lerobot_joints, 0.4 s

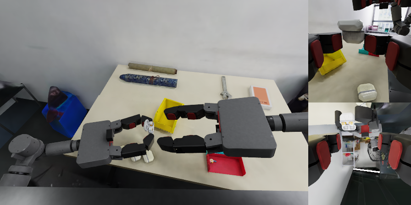R joints 121 -80 76 123 73 -87 -20, 418 -32 1001, 17 92 -35, -98 19 4, 106. L joints -83 -91 91 -105 -87 78 79, 455 16 901, 19 -98 0, -98 -19 -1, 30. Torso joints 497. Base. Camera 138 0 1439, 67 2 -74, 2 -100 -1
{"right_j1.pos": 121.4, "right_j2.pos": -79.8, "right_j3.pos": 75.8, "right_j4.pos": 123.3, "right_j5.pos": 72.6, "right_j6.pos": -87.3, "right_j7.pos": -19.6, "right_grip.pos": 100, "left_j1.pos": -83.2, "left_j2.pos": -90.6, "left_j3.pos": 91.0, "left_j4.pos": -104.7, "left_j5.pos": -87.4, "left_j6.pos": 78.3, "left_j7.pos": 79.5, "left_grip.pos": 29, "t1.pos": 496.8, "forward.pos": 0.0, "left.pos": 0.0, "turn_left.pos": 0.0}

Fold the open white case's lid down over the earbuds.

{"right_j1.pos": 121.9, "right_j2.pos": -79.5, "right_j3.pos": 75.4, "right_j4.pos": 122.9, "right_j5.pos": 72.7, "right_j6.pos": -87.9, "right_j7.pos": -18.8, "right_grip.pos": 100, "left_j1.pos": -83.5, "left_j2.pos": -90.4, "left_j3.pos": 92.2, "left_j4.pos": -106.2, "left_j5.pos": -85.3, "left_j6.pos": 78.0, "left_j7.pos": 77.4, "left_grip.pos": 19, "t1.pos": 496.8, "forward.pos": 0.0, "left.pos": 0.0, "turn_left.pos": 0.0}
